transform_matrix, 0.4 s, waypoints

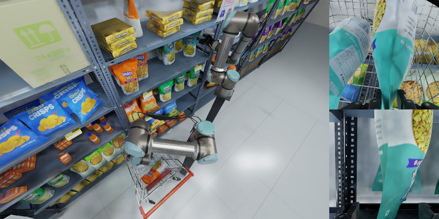R 441 -546 214, 96 -26 9, 27 96 -3, 87. L 510 580 -462, 52 -27 -81, 32 94 -11, 26. Camera 5 788 844, 32 -50 -81, -84 -54 0
right matrix: 0.078 0.267 0.961 0.441 -0.049 0.963 -0.263 -0.546 -0.996 -0.027 0.088 0.214; gripper: 0.087
left matrix: -0.791 0.322 0.520 0.510 0.202 0.940 -0.274 0.580 -0.577 -0.111 -0.809 -0.462; gripper: 0.026

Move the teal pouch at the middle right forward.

right matrix: 0.096 0.261 0.961 0.496 -0.048 0.965 -0.257 -0.552 -0.994 -0.021 0.105 0.218; gripper: 0.088
left matrix: -0.785 0.314 0.534 0.524 0.197 0.944 -0.265 0.575 -0.587 -0.103 -0.803 -0.482; gripper: 0.000
